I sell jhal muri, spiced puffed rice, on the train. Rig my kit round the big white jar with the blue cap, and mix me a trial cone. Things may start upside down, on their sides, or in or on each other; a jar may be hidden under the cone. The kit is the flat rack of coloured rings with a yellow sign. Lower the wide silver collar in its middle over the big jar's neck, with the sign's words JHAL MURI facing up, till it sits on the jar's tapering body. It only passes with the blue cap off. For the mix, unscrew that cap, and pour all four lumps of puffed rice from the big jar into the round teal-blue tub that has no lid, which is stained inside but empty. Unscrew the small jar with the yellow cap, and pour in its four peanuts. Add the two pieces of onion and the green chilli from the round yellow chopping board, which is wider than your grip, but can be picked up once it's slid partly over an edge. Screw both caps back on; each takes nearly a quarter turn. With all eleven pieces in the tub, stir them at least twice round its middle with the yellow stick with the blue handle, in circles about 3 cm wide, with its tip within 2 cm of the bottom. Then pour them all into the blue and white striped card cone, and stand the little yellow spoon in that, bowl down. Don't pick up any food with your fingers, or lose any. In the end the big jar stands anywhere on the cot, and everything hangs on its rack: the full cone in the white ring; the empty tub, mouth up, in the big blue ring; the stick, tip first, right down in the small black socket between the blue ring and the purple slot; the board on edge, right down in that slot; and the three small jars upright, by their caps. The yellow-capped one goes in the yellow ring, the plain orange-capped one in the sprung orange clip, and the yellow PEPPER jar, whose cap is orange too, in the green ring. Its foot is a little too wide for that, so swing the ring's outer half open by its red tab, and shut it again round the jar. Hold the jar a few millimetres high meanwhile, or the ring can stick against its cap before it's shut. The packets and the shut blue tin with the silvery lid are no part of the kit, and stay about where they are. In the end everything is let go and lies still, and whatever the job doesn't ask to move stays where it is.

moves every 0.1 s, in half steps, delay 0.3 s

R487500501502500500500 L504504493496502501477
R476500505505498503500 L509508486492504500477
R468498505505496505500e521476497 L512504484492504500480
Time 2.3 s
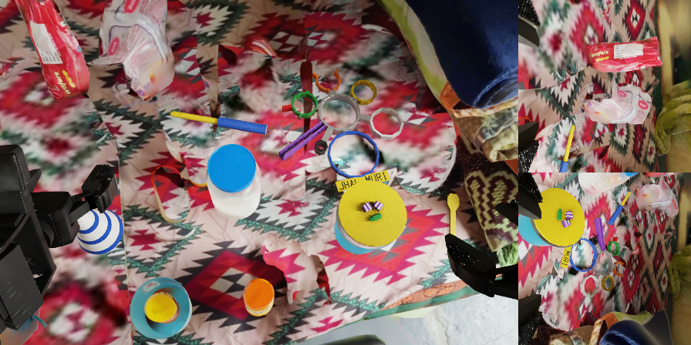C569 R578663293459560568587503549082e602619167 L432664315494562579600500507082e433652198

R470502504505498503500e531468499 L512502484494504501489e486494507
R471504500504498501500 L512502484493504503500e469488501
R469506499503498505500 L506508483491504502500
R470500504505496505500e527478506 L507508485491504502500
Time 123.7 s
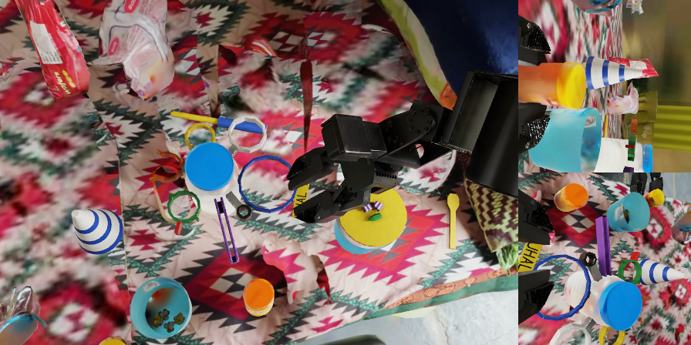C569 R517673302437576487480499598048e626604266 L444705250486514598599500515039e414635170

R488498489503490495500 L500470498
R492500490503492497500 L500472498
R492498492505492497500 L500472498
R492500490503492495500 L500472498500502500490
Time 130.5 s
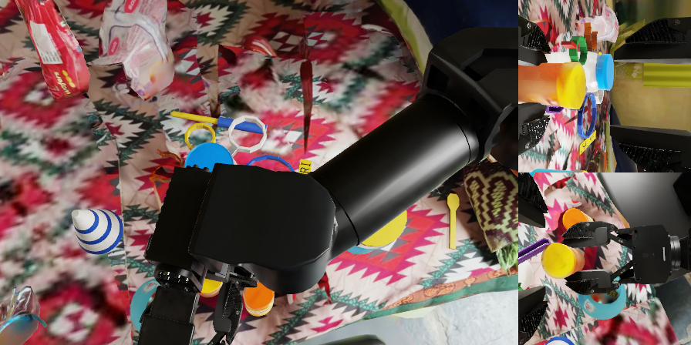C569 R486663273498600497402498522067e566591298 L484683276515514598599500485039e411635174

R493498496505494497500
R497500497
hold
hold
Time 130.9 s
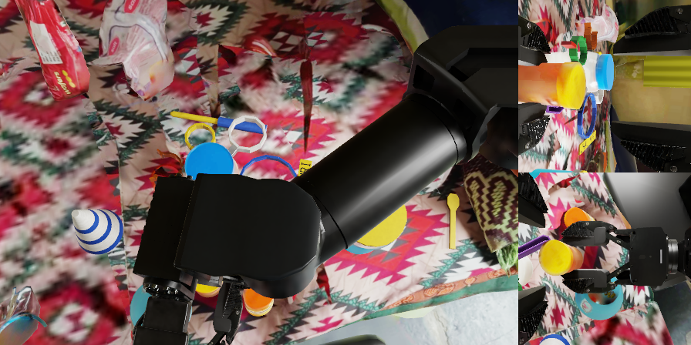C569 R484663272500600499401500516067e563590298 L484683276515514598599500485039e411635174

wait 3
R500508502
R501516504
R502522502
R502522500
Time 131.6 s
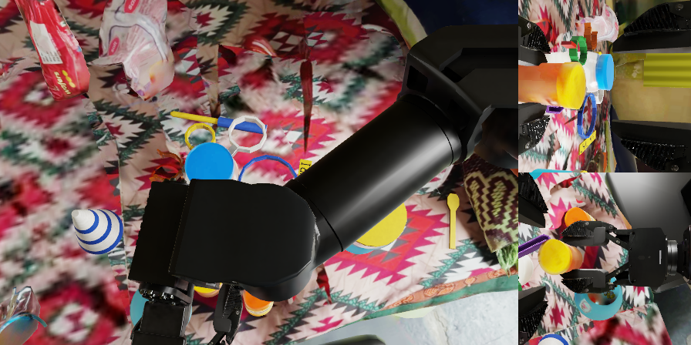C569 R484663272501600501401501516067e562589298 L484683276515514598599500485039e411635174

R502518500
R502516500
R502516500
R502514500
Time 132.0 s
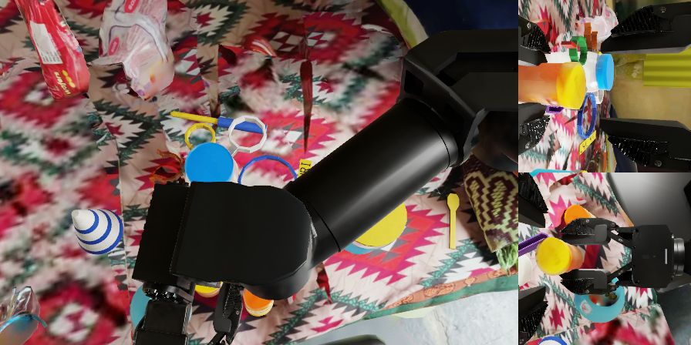C569 R484667273501600501401501516067e562591297 L484683276515514598599500485039e411635174

R502512500498500500500
R502512500
R502512500
R502512498
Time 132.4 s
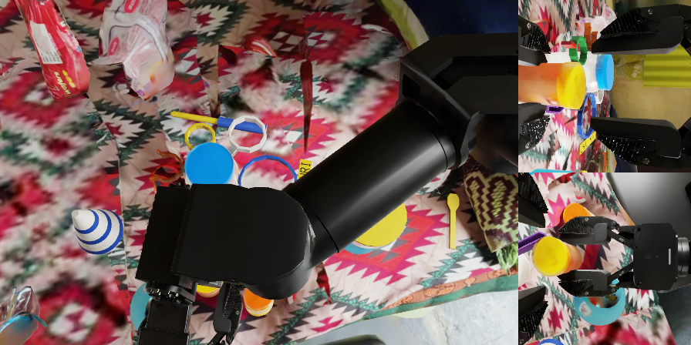C569 R484669273501600501401501516067e562592297 L484683276515514598599500485039e411635174

R500512498
R500512498
R500512498
R501512496
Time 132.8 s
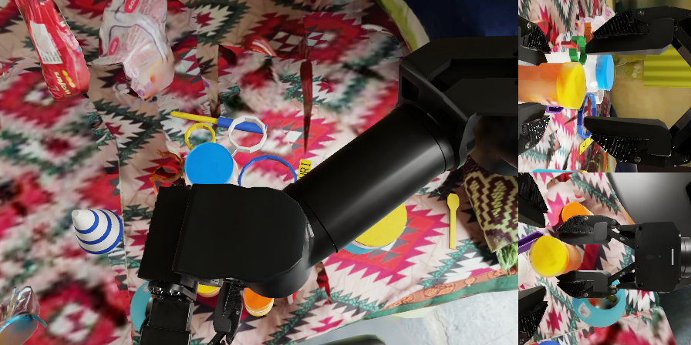C569 R484671273501600500401501516067e562593297 L484683276515514598599500485039e411635174

R501512496
R500512498e503520497
R500508498e503520497
R501506494
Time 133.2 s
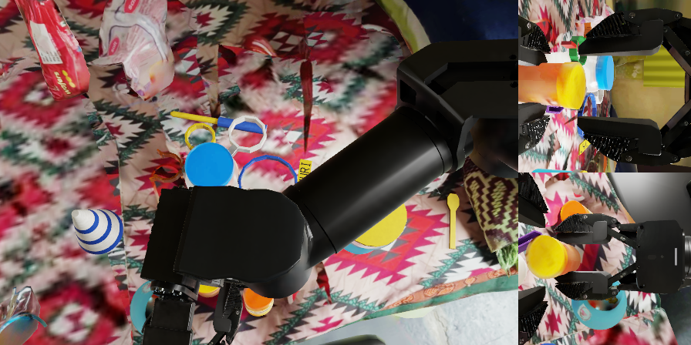C569 R484673273501600500401501516067e562594297 L484683276515514598599500485039e411635174

hold
hold
hold
R500500500498500500460
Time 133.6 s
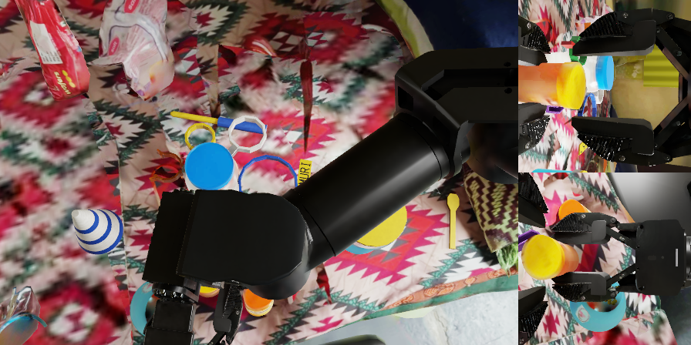C569 R484674273501600500401501516067e563596297 L484683276515514598599500485039e411635174

R500500500498500500460
R500500500500500500460
R500500498500500500460
R500500498500500500460
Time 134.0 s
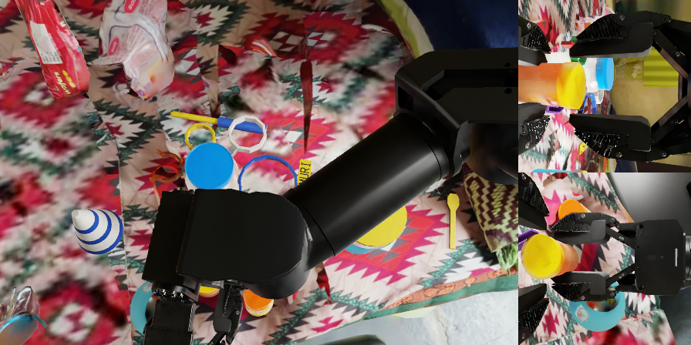C569 R484674273501600500401501515056e563596296 L484683276515514598599500485039e411635174

R500500498500500500460
hold
hold
hold
